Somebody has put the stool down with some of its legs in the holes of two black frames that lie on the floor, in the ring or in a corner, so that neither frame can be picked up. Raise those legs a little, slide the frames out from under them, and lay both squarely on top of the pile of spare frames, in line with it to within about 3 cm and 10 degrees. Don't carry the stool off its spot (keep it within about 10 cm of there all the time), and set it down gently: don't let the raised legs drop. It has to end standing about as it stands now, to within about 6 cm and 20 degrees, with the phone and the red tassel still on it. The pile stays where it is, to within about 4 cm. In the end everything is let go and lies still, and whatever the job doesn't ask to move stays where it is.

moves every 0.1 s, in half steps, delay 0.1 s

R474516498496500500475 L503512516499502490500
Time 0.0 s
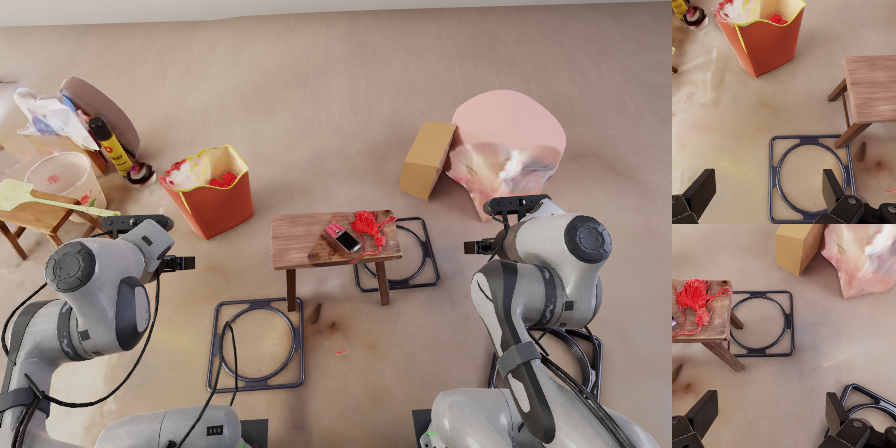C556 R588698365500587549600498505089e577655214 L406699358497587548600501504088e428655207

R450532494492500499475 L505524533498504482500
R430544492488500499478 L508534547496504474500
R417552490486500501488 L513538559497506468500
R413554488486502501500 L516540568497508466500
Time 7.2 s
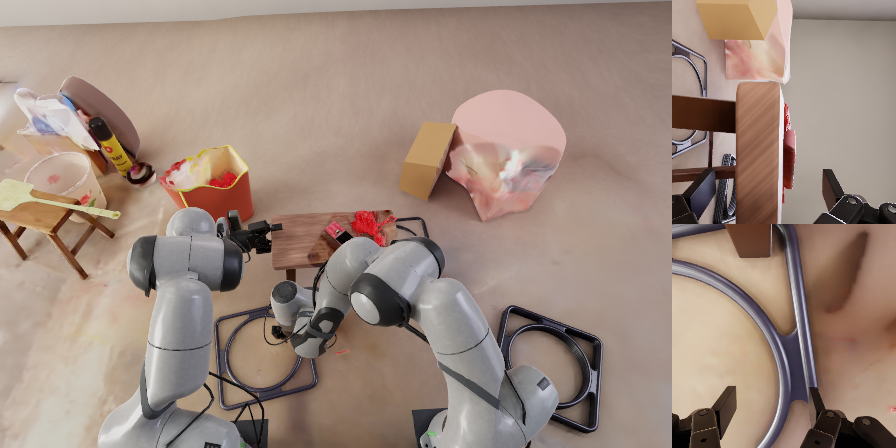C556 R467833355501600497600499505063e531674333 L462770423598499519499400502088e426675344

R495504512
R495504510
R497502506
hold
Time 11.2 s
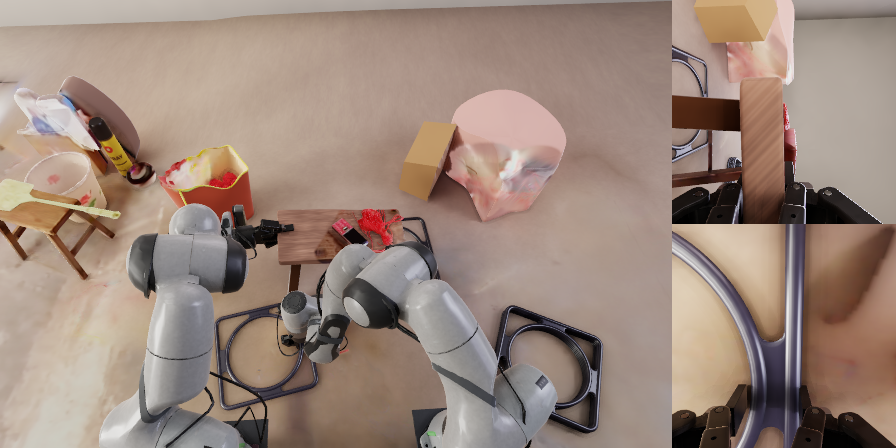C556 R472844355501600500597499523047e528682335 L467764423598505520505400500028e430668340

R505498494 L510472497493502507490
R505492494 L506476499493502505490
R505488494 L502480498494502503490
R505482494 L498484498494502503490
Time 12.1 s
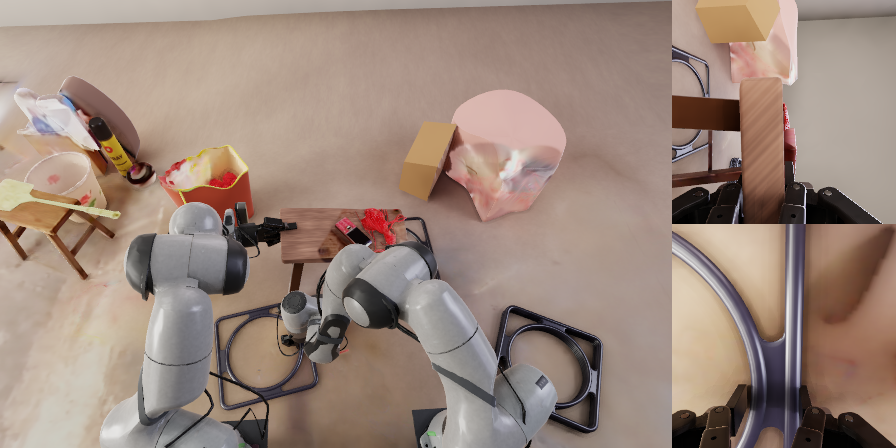C556 R472844355501600500597499523047e528682335 L469762423598508521508400500028e432664337

R507478495 L494488497
R507478495 L494490499
R507478495 L492492501
R507482493 L492494503
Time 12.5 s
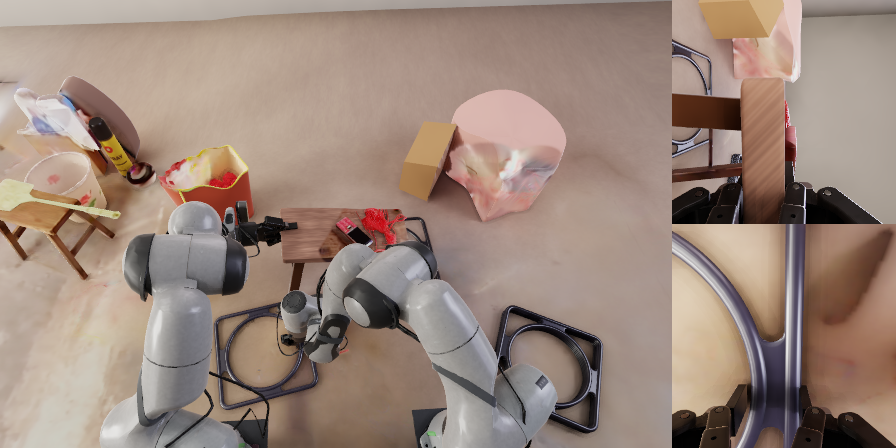C556 R472843355501600500597499522047e528681335 L470761422598509519509400502028e432663337

R507488493 L494494503
R505494494 L494494503
R502500496 L496494504
L496494504
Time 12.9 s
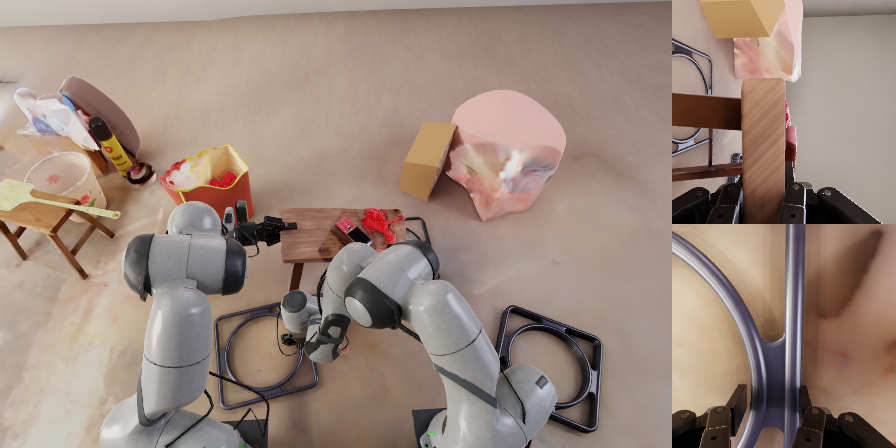C556 R473841354501600500597499522047e528678334 L469761422598510519509400503028e431663337

R500504502 L496494504
R498504502 L496496504
R496504502 L498496504
R496504502 L498496504
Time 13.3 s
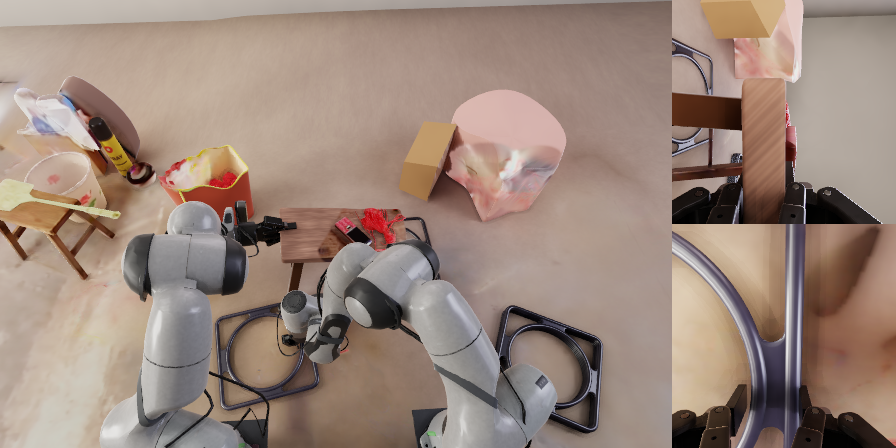C556 R474841354502600500598498522047e528678334 L469761422598510519509400503028e431663337

R496504502 L500496504
R496504502 L500496502
R496504502 L502496502
R496504502 L502496502
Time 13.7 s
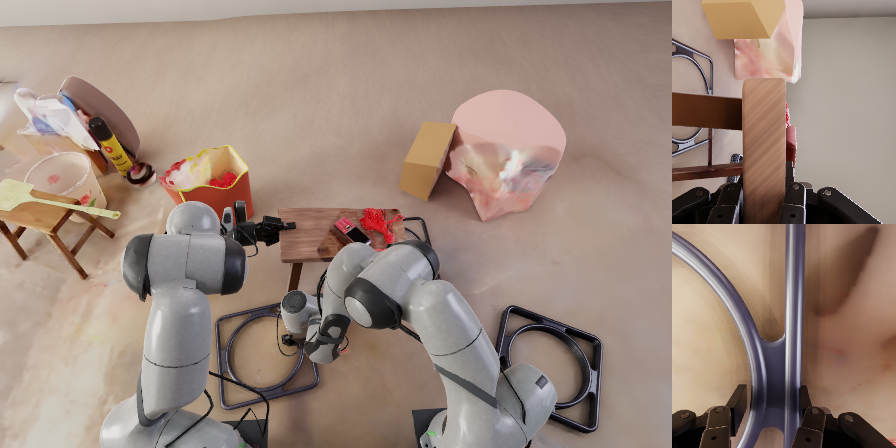C556 R473841354502600500598498522047e528678334 L468761422598510520509400503028e431663337

R496504502 L504496502
R496504502 L504496502
R496504502 L504496502
R498504502 L504496502
R498504502 L504496502
R500504500 L504496502
L504496502
L504496502
L502498502
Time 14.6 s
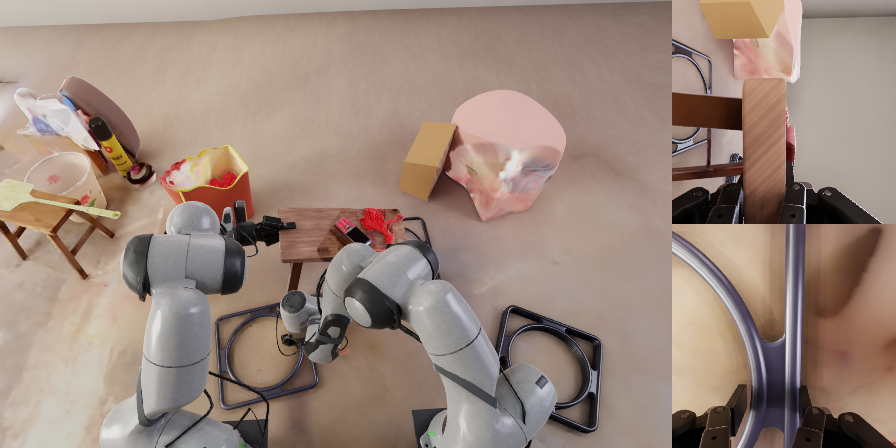C556 R473842354502600500598498522047e528679334 L468760422598509519509400503028e431663337

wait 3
R518498478
R536498453500498500490
R543498446
R558492435500496502490
R570482434
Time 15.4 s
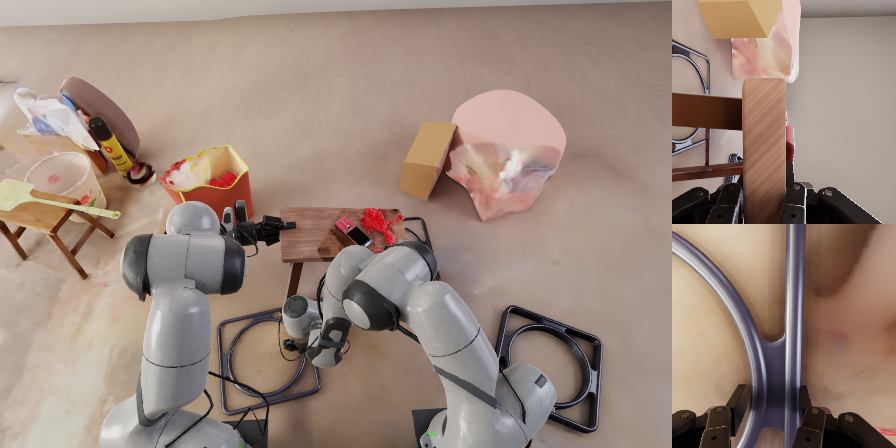C556 R476843349503600499598498522047e527679333 L469760422598508519508400503028e431663337

R583474431502494502490
R596462442
R603450453
R606440463502500500490
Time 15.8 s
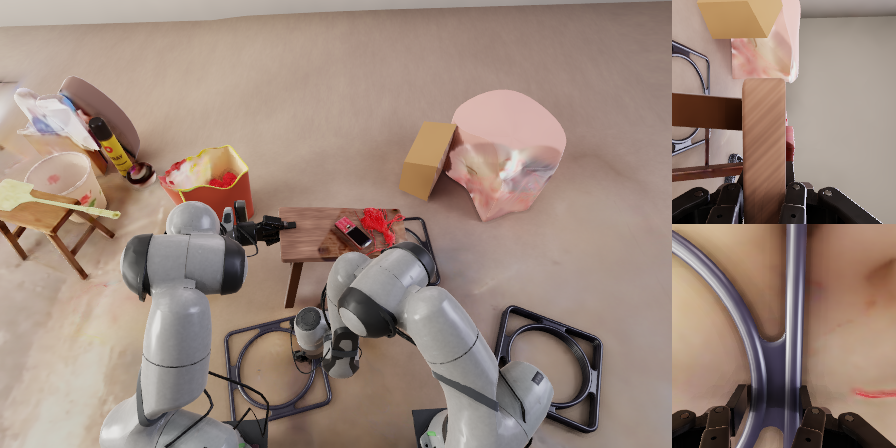C556 R485844341503600498597498524047e525676330 L469760422598508519508400503029e431663337

R581444475
R580438485
R579434491
R589430494502502504490
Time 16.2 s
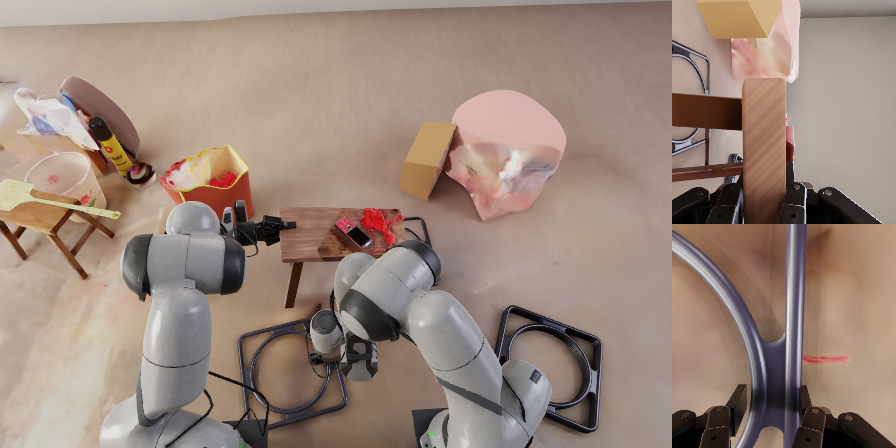C556 R497839338504600499597496523047e526670327 L469760422598508519508400503029e431663337

R577438495
R579436493501502506490
R579434493501500506490
R587430494499500506490
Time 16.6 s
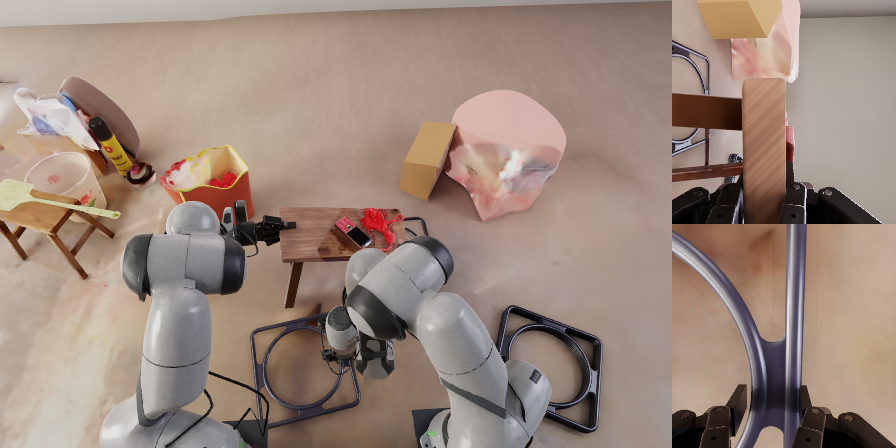C556 R508834339504600499598496521047e530664326 L469760422598508519508400502029e431663337

R573436493499498506490
R573434495499498506490
R577432495499498508490
R587430496499498508490
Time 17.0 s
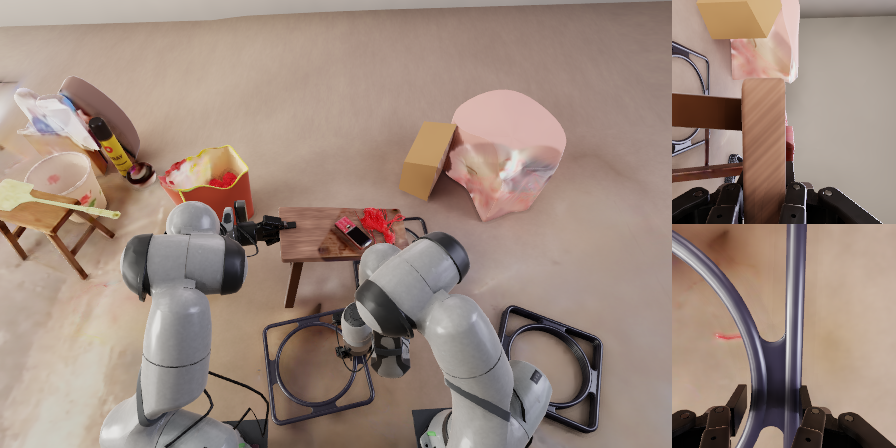C556 R519829340505600499598495520047e535658325 L469760422598508519508400502029e431663337

R573436495499498508490
R575438495499500508490
R577438495501500508490
R583436495501500510490
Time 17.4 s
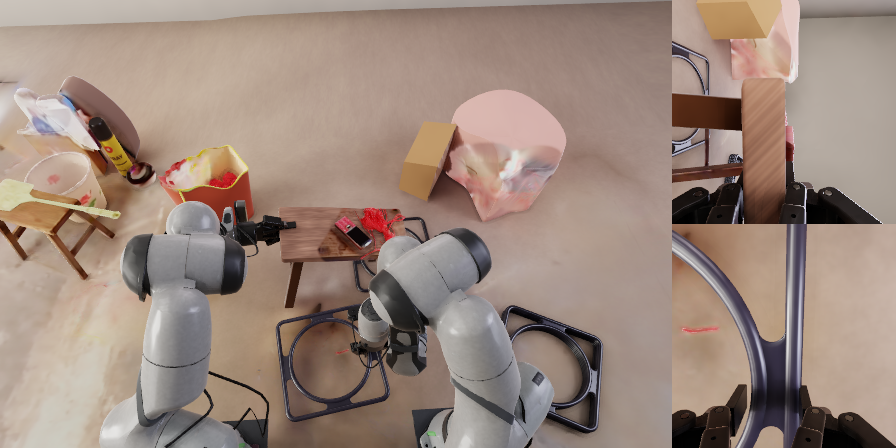C556 R531823341506600499598494519047e541653324 L469760422598508520508400502029e431663337

R569442494501498510490
R571444494499498510490
R575448497499500510490
R584448500501500510490
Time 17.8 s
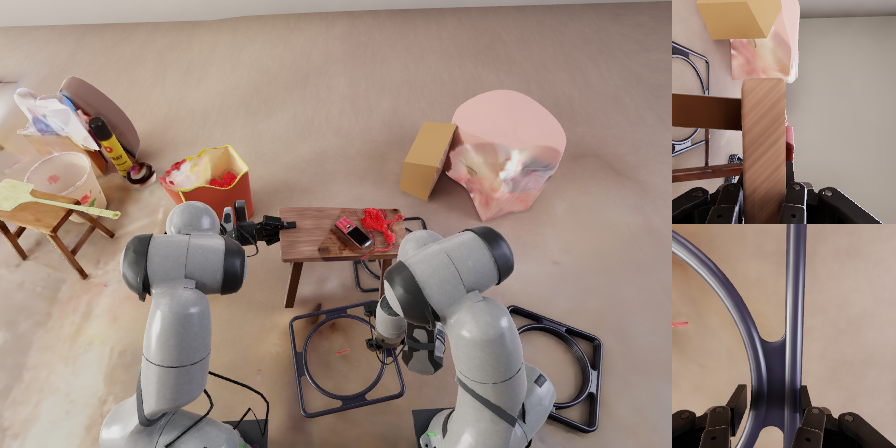C556 R542819342506600499598495518047e548649324 L469760422598508520508400502029e431663337

R572454499501500508490
R572456499501496508490
R570460498501494508490
R582462503501490508490
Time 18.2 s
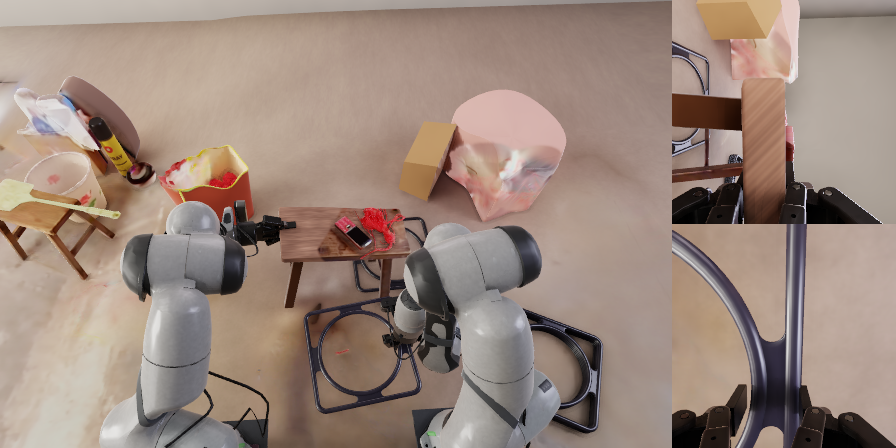C556 R555815344505600499598495517047e557646325 L469760422598508520508400502029e431663337

R570466500501492508490
R574470503501490508490
R578474505501488506490
R586478508501486506490e587486492
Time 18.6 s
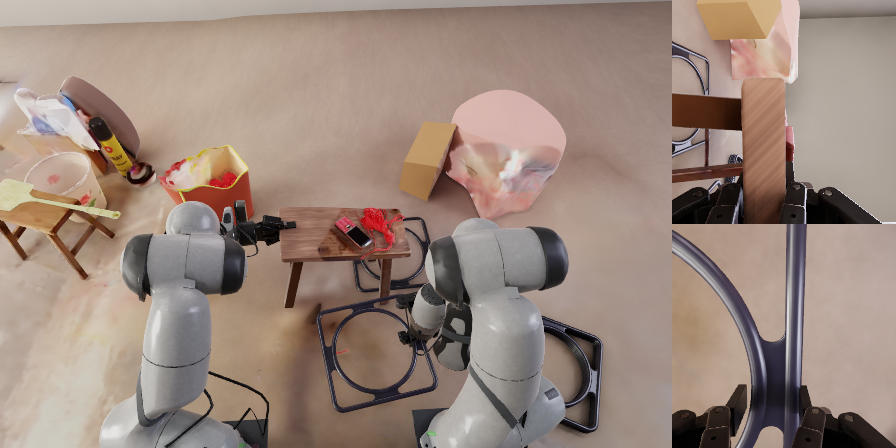C556 R566814346504600498598497521047e566645326 L469760422598508520508400502029e431663337

R570480506504488504490
R571486512504486504490
R573490519504484504490e581496493
R580496523504484504490e599500493
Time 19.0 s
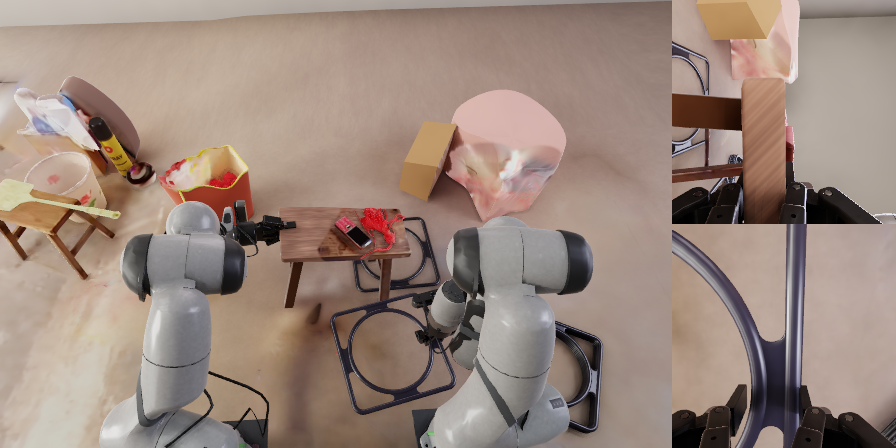C556 R578813347503600498597497526047e576644327 L469760423598508520508400502029e431663337

R574498521502488504490
R578504523502492504490
R574508521502488504490e577508489
R577512519502486504490e573512491
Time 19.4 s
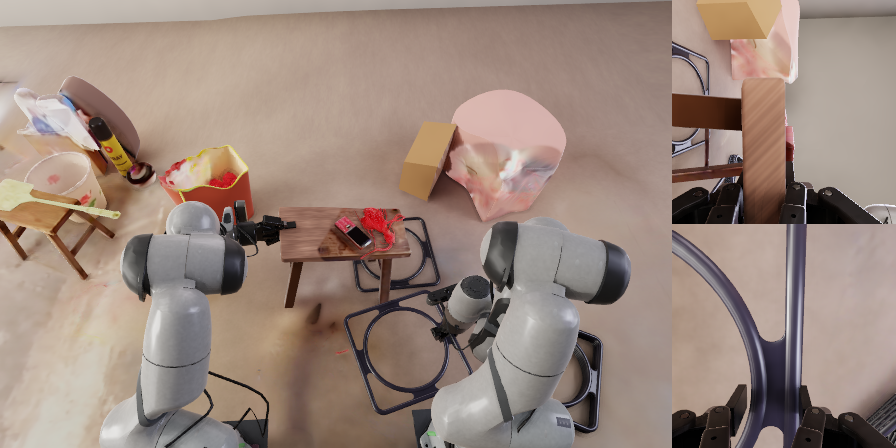C556 R591813350503600499595497531047e590645326 L469760423598508520508400502029e431663337

R561510514500488504490
R563514516500486504490
R569514518500486504490e570514484
R581514519502484504490
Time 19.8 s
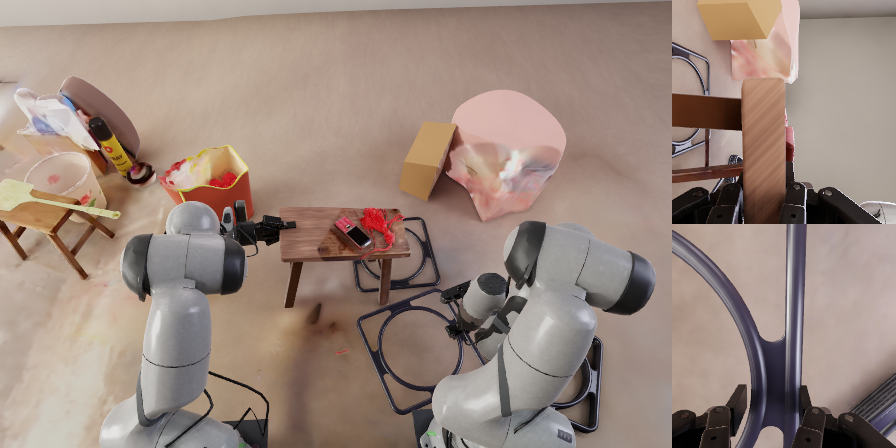C556 R602815353503600499593498536047e600646324 L469760423598508520508400502029e431663337

R565512516502488504490
R567514516502488504490
R571516516500486504490
R580516521500484504490
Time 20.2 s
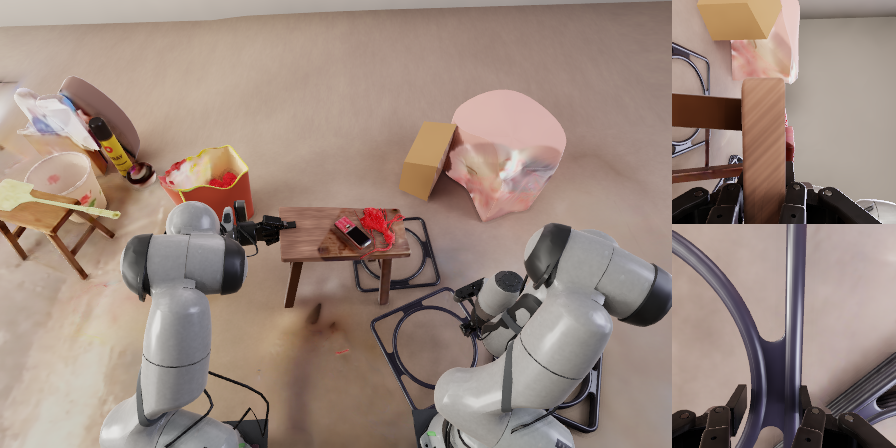C556 R614817356503600499591498540047e609649322 L469760423598508520508400502029e431663337

R567514518502488504490
R569514516502488504490
R573516517502486504490
R581518519500484504490
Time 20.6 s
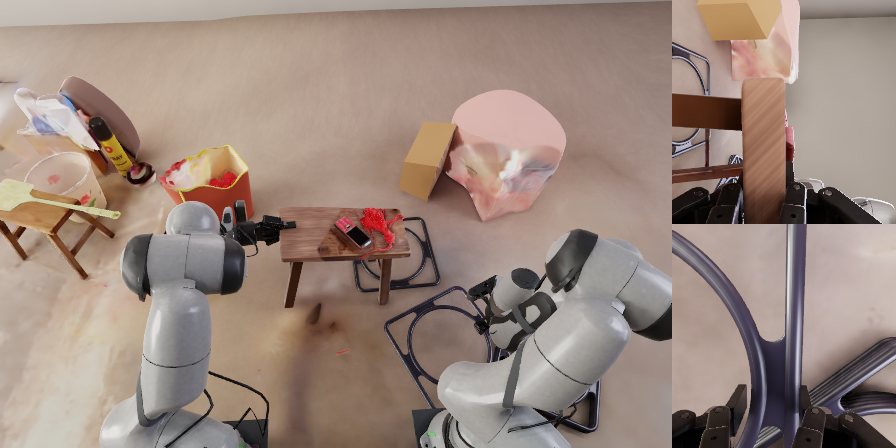C556 R626819358503600499589498545047e618651319 L469760423598508520508400502029e431663337

R567514516502488504490
R571516514502486504490
R573516513502482504490
R581518513502478504490
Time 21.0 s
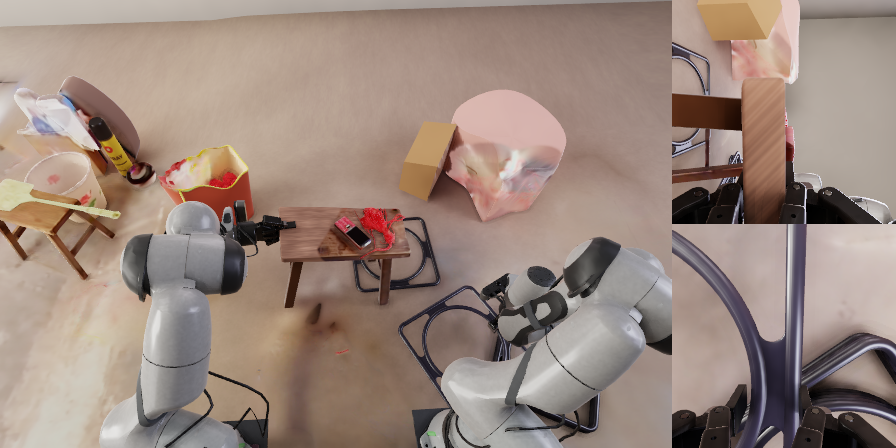C556 R637821360503600499586498550047e625655315 L469760423598508520508400502029e431663337

R567514512502482504490
R571516510502478504490
R575516511502472504490
R585516512502468504490
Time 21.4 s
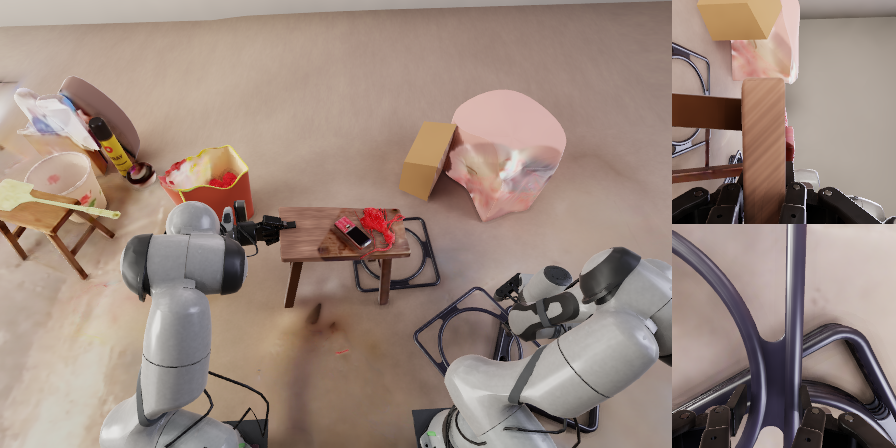C556 R649823362502600499581499558047e632658311 L469760423598508520508400502029e431663337

R569514510502474504490
R574514509502472504490
R576516507502470504490
R584516508501466506490
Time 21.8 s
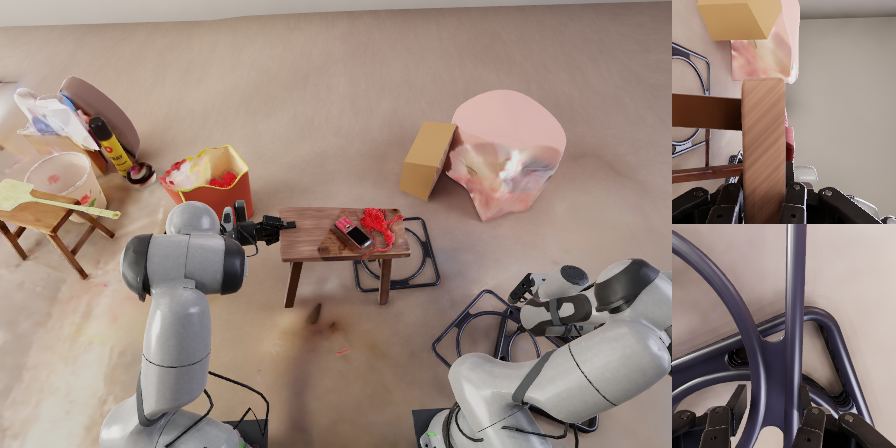C556 R661824363503600499573499568047e638662307 L469760423598508520508400502029e431663337

R570514506501472506490
R574514507501472506490e534538475
R576516507502470504490e534540477
R584516508502466504490
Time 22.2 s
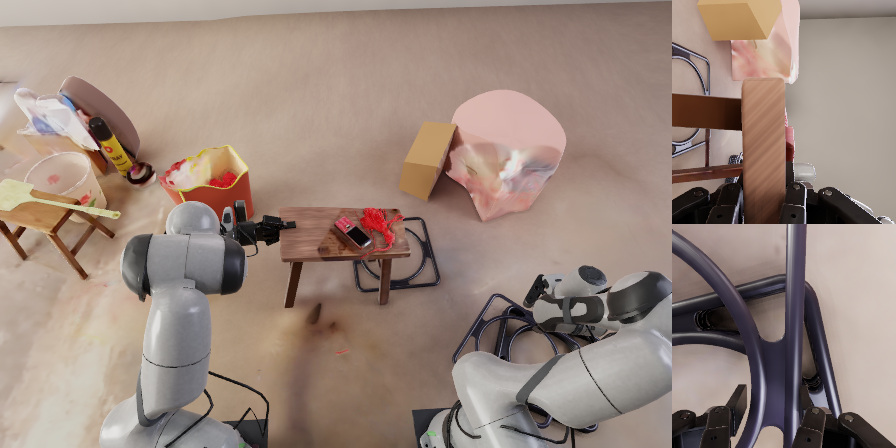C556 R673825363502600499563500578047e643667302 L469760423598508520508400502029e431663337

R570514508502472504490
R564518506503474506490
R556522505503476506490
R548524506503478506490
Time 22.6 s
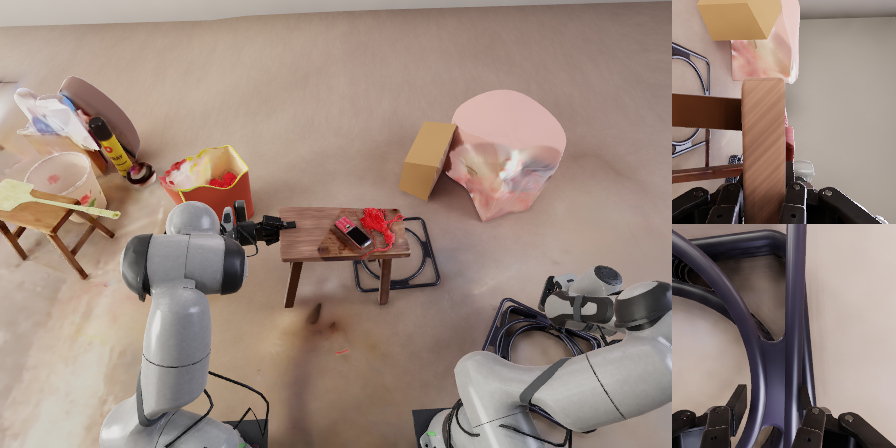C556 R685827363502600499552500585047e647672300 L469760423598508520508400502029e431663337

R542522506502480504490
R530518507502484504490
R518520506502488504490
R508522505502492504490
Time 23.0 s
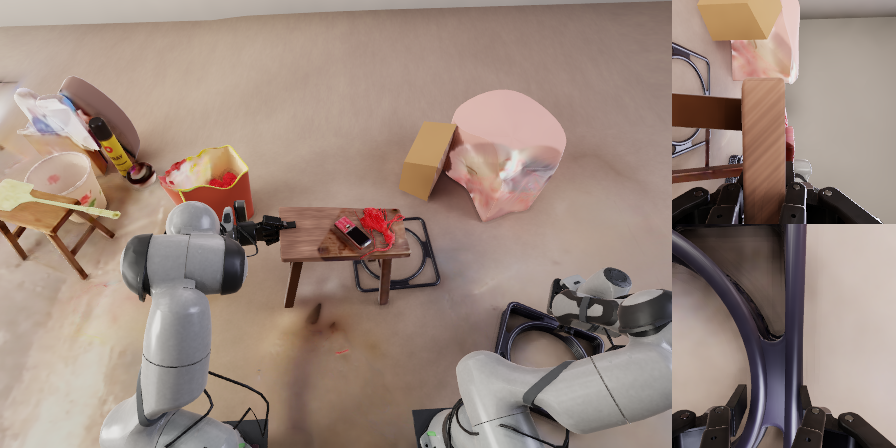C556 R691829363501600499545500589047e649677298 L469760423598508520508400502029e431663337

R504522502502494504490
R502524502
R504524500
R504524500
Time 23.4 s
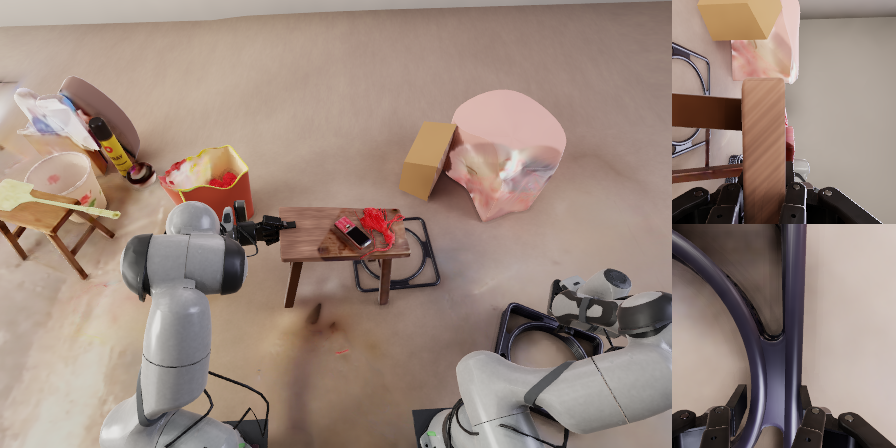C556 R692832364500600500544500590047e651680298 L469760423598508520508400502029e431663337

R504518498
R504514498
R504512498
R504512498
R504512498
R504512498
R502512498
R502512498
R502512498
R502512498500496502517 L501500492502500500490
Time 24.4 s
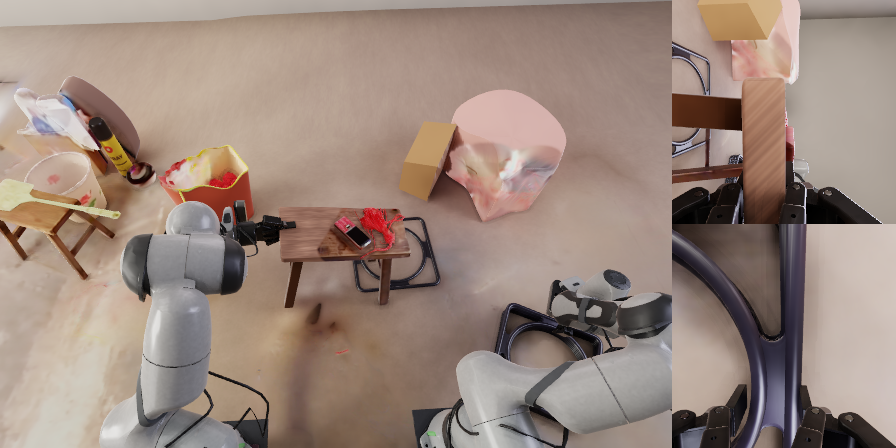C556 R692833364500600500544500590047e651681298 L469760423598508520508400502029e431663337

R502512498500496502517 L499502486504500498490
R502512498500496500517 L498502474508502499490
R500510498502496500511 L495502461514502497490
R496478500 L494502453516502497490
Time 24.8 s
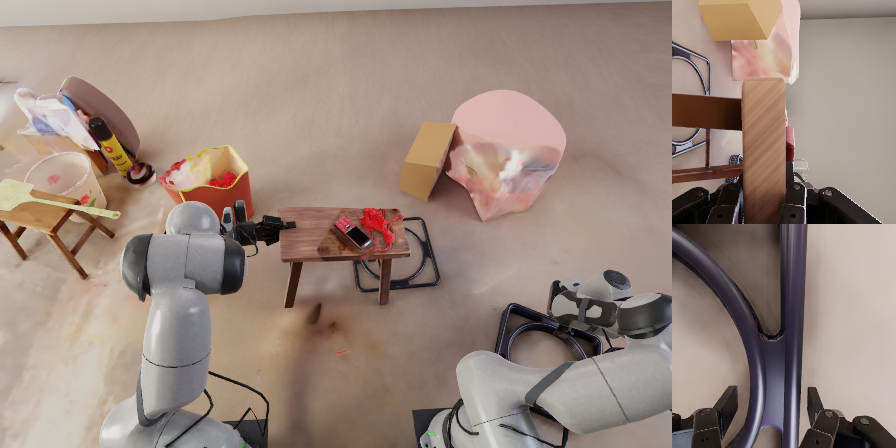C556 R692834364500600500543501590063e651682298 L468760422598509520508400502028e431663337

R494442503 L497498445518502496490
R493426505 L501494446518502496490
R468424521500508500500 L505492446520504496490
R439434529498516502500 L507492446520504496490
